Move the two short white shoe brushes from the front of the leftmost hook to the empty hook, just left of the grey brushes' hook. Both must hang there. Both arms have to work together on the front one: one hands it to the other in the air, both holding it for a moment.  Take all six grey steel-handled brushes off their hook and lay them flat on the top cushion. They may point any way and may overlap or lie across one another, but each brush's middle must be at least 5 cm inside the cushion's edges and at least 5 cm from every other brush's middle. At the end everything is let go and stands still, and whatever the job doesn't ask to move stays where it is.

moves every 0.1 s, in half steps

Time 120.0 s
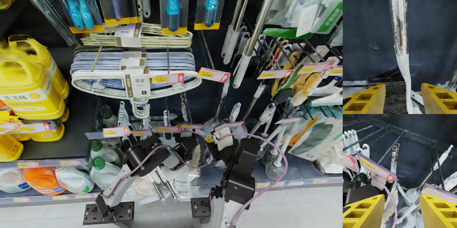C555 R541665344474535590590476536043 L518720391500511599600497500043

L500474502510496486500
L500480502508498488500
L502486502505498493500
L502492500
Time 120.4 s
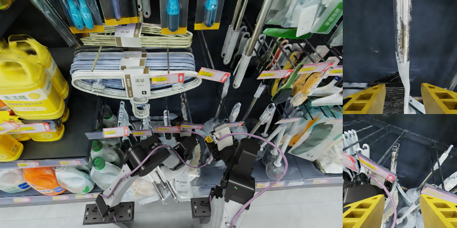C555 R541665344474535590590476536043 L518717391499508600600492502043

hold
hold
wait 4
L508502521500508502500
L514502542501516504500
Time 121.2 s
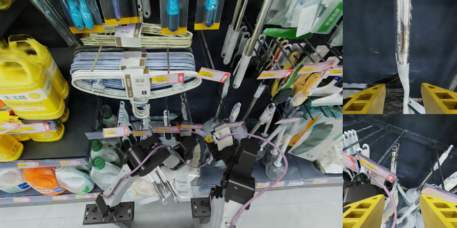C555 R541665344474535590590476536043 L518717392499507600600491501043

L516506562501518506500
L511506573501518508500
L505502562501510506500
L501500549501504504500
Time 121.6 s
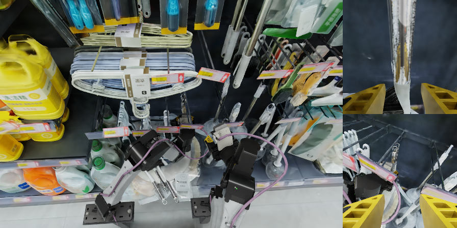C555 R541665344474535590590476536043 L518718403503506600600491497043

L503500526
L503502514
L501506506497504507500
L501506504497504507500
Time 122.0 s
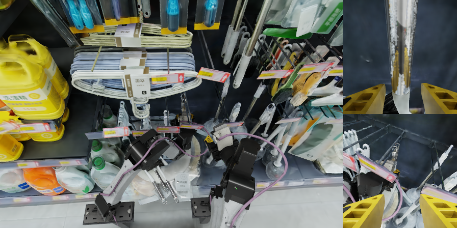C555 R541665344474535590590476536043 L519717405504505600599490497043

L501506504499502506500
L499506504499502506500
L499506504
L499502504
